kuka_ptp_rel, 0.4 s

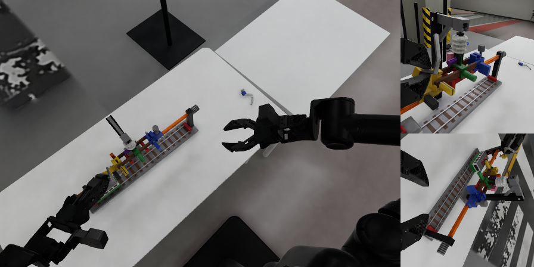R joints 116 -74 -92 -135 -75 14 7, 414 -277 268, 65 50 -57, 61 -80 -1, 46. L joints -81 48 -106 -69 -5 -38 -5, 589 110 242, 37 -79 -48, -32 37 -87, 6. Camera 242 6 1053, 28 -27 -92, -69 -72 0

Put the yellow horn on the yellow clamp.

L: PTP_REL {A1 4.88, A2 -5.37, A3 2.63, A4 8.68, A5 12.53, A6 -5.71, A7 0.76}
L: GRIP(0.0)
